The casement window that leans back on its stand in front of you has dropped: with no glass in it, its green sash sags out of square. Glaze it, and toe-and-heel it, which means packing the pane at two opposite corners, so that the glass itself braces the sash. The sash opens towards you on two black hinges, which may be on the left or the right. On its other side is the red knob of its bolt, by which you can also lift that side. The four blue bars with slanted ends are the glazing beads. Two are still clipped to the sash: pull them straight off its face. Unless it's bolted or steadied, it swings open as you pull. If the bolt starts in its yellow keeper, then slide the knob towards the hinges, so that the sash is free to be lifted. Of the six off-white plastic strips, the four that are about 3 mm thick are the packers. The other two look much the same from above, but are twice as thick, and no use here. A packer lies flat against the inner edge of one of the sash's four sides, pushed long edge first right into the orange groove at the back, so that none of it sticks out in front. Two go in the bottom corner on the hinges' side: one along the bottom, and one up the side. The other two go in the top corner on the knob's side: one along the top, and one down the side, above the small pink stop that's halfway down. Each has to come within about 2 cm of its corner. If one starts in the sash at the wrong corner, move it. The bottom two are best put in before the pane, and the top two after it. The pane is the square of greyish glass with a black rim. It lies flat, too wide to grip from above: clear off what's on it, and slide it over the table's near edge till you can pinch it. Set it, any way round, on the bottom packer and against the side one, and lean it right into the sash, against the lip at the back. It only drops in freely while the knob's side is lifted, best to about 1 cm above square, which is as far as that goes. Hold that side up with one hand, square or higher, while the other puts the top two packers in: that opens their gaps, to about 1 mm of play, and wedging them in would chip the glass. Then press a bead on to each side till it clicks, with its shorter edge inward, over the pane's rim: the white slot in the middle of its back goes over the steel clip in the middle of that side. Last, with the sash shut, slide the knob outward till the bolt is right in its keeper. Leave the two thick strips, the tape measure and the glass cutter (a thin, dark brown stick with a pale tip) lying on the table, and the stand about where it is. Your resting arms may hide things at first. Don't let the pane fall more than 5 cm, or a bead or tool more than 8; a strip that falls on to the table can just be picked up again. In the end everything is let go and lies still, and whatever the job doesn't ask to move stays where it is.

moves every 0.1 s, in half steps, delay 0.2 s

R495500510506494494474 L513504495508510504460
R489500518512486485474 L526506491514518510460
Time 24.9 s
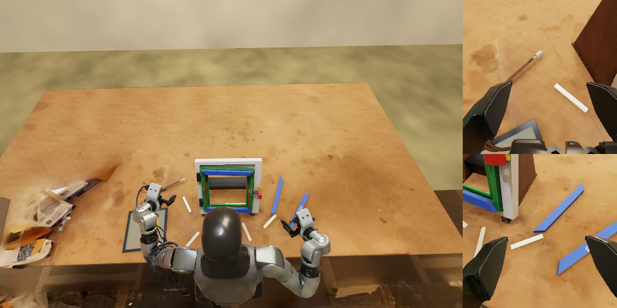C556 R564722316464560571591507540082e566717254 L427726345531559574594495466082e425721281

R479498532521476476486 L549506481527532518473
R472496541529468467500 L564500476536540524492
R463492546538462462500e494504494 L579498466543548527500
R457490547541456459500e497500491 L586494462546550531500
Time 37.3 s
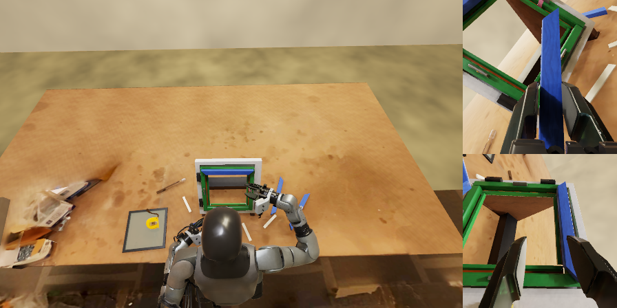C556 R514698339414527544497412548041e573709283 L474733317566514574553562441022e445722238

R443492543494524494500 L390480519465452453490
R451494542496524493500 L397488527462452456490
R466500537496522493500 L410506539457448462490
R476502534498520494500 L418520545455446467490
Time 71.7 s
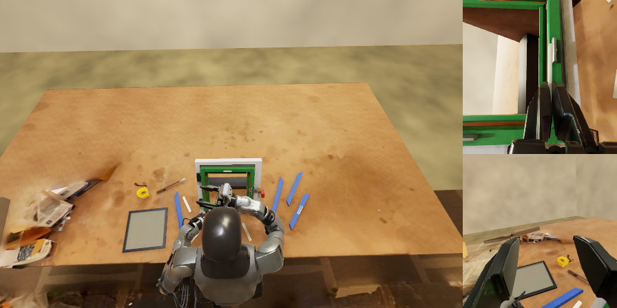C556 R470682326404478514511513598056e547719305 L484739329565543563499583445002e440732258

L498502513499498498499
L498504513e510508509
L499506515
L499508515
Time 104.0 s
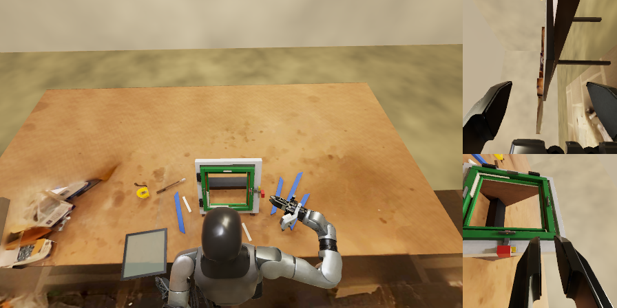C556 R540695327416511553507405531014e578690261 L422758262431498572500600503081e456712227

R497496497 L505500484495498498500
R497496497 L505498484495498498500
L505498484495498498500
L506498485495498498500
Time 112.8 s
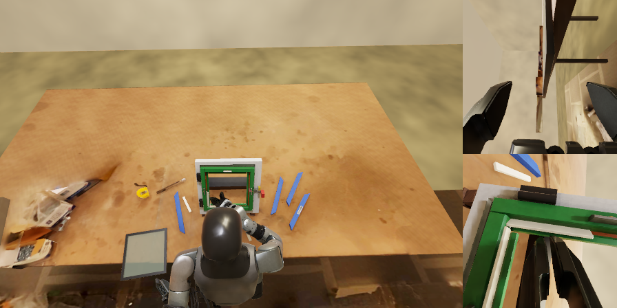C556 R477733341431548554483417553004e544729293 L423758260431500572501600500081e457710227

R473482488508494504500
R470482487508494504500
R470480487510492503500
R472478486510490503500
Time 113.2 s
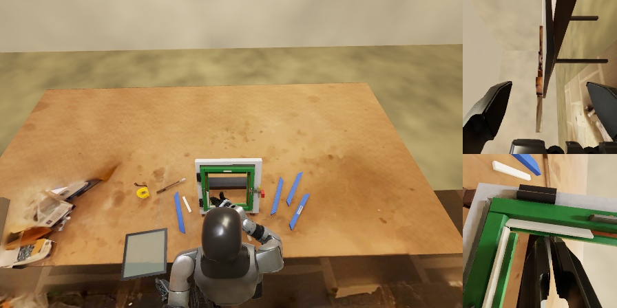C556 R477733342433549555483417553004e543729293 L423758260431500572501600500081e457710227

R474478486510490505500
R474478486510490505500
R474476486510490505500
R474476486510490503500
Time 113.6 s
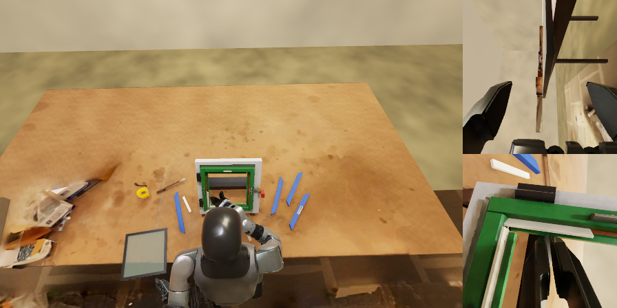C556 R477733342433549556484417553004e543729293 L423758260431500572501600500081e457710227

R474476486510490503500
R474478486510490503500
R472478486510490505500
R472478486508490506500
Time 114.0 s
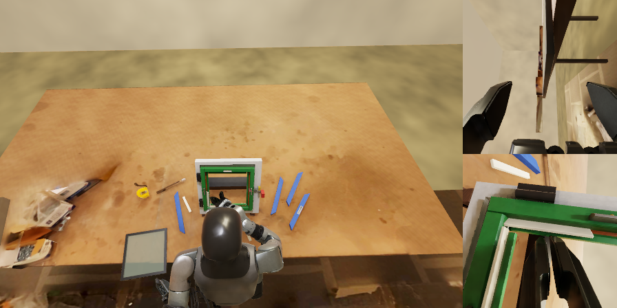C556 R477733342433549556484417554004e543729293 L423758260431500572501600500081e457710227

R474478486508490506500
R474476486510490505500
R474476486510490505500
R479478488510490505500
R483478489510490505500
R487480487510490503500
R491480486508490504500
R492480488506492504500
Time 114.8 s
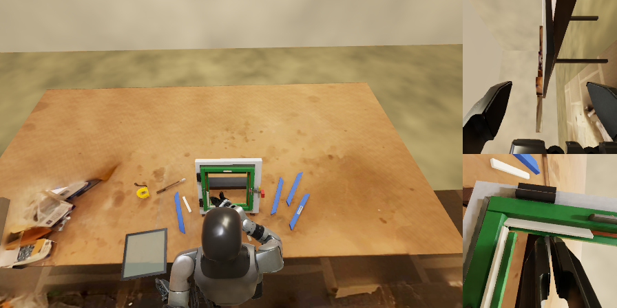C556 R477733342433548556483416552003e544729293 L423758260431500572501600500081e457710227

R491482492506496504500
R490484495505498502500
R490486495507498502500
R490486495505496502500
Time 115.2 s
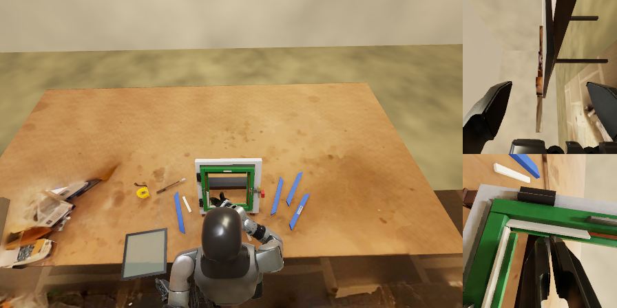C556 R477733341431548554482416551003e545729293 L423758260431500572501600500081e457710227

R487486494505496502500
R489486493505496502500
R490486497507498502500
R490486497507498502500
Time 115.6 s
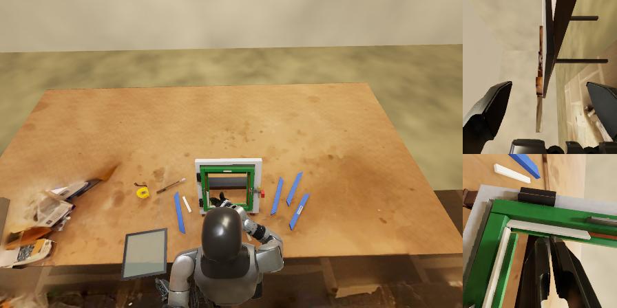C556 R477733341431548554482416551003e544729293 L423758260431500572501600500081e457710227

R490486497507498502500
R490486495505496502500
R490486495505496502500
R490488495
R492488496
R492488496
R492488494
R492490496
R492490496
R492490496
R492490496
R492490496
R492490496
R492492496
R494494496
R497494497
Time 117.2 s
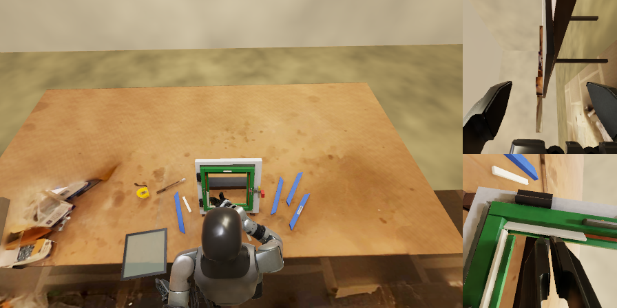C556 R476732340430546554483415550003e544729293 L423758260431500572501600500081e457710227

R497494497
R497496499
R497496499
R497496499
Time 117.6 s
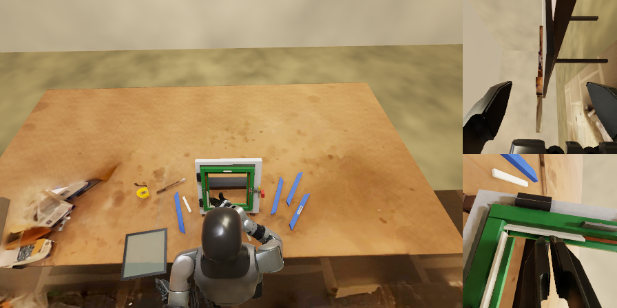C556 R476731340429546554483415550003e544729293 L423758260431500572501600500081e457710227

hold
hold
hold
hold
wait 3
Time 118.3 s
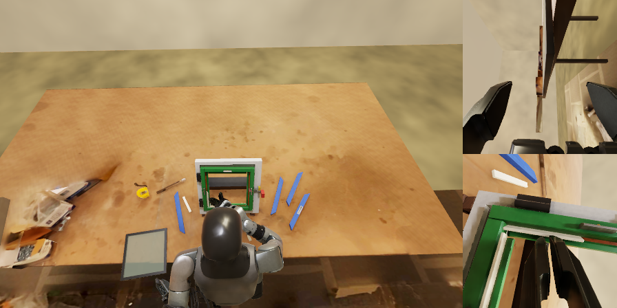C556 R476731340429546554482415549003e544729293 L423758260431500572501600500081e457710227

hold
R496500501
R492500501
R490502501
R492506501
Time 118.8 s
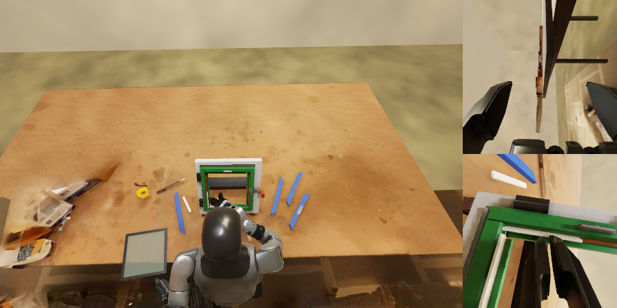C556 R475730340429545554483415549003e544729293 L423758260431500572501600500081e457710227

R496506501
R496504501
R496504501
R496504501
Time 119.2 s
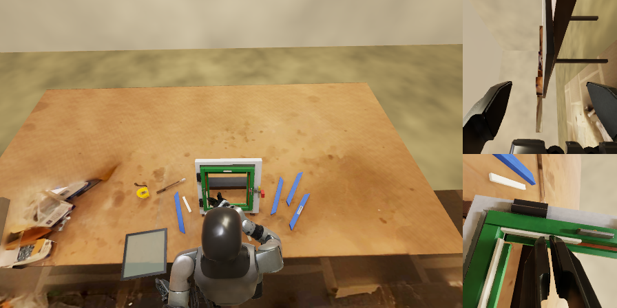C556 R474730340429545554483414549003e543729294 L423758260431500572501600500081e457710227

R498504501
R498504501
R496504501
R496504501
R498504501
R498504501
R496504501
R496504501
R498504501
R499500492 L489500510500496500460
R501496485 L478500522500494500460
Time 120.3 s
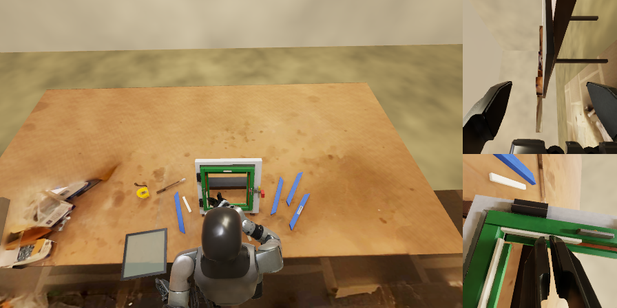C556 R474730340429545554483415549003e543729294 L423758260431500572501600500081e457710227

R512488473 L471500531501492502467
R523484467 L464498536501492502486
R537466473498496507500 L464498536501492502495
R547450482497492516500 L464496536501492502500e506514504
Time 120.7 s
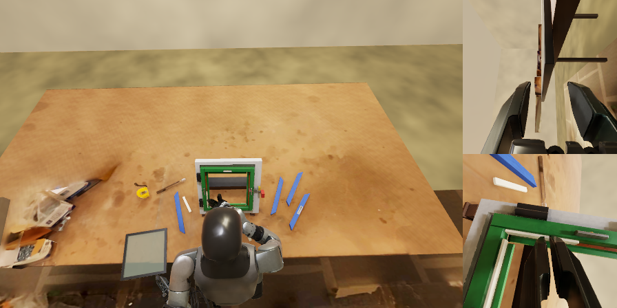C556 R475729337429546554482415549003e544729293 L420758264429501570501600500038e457711227

R561436494495490523500 L463498534501492502500e506516506
R567430498496490527500 L464496536501494504500
R578426505499494528500 L475494525
R583428508499498528500 L485494512
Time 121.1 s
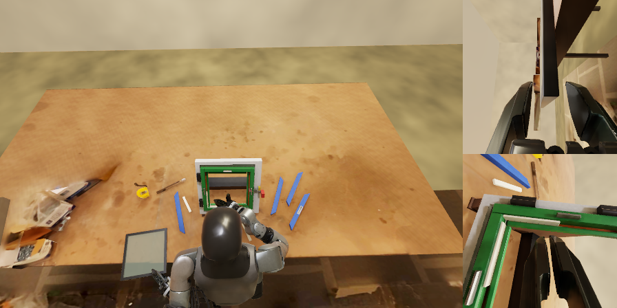C556 R484721335424540551488414550003e551728290 L414759269425502566502600500035e457713228

R591428507501500527500 L493494504
R599430504502502525500 L495496504
R610430500502506525500e523494456 L495496504
R618428498505510526500e515496459 L495496504
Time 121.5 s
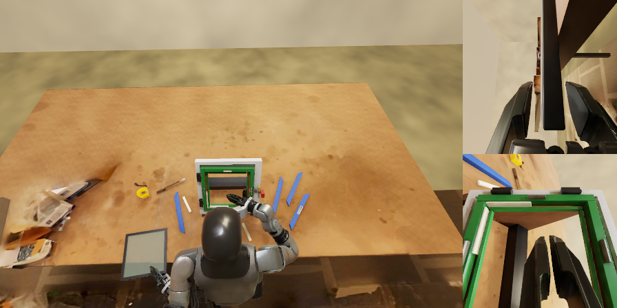C556 R499709336418529550501414550003e560725284 L413759271425501566501600499035e456714229

R626426491505512528500 L495496504
R632428484507512527500 L495496504
R626434480507512525500 L495496504
R619438478507512525500 L495496504
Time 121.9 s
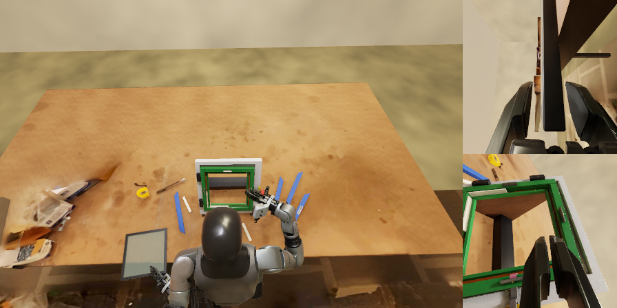C556 R519698335418516556517414549003e564724277 L413759271425501566501600499035e456714229

R596452478505510520500 L496496501
R578462480506508517500 L498496501
R544478487503504509500e514484480
R521488493e513486483
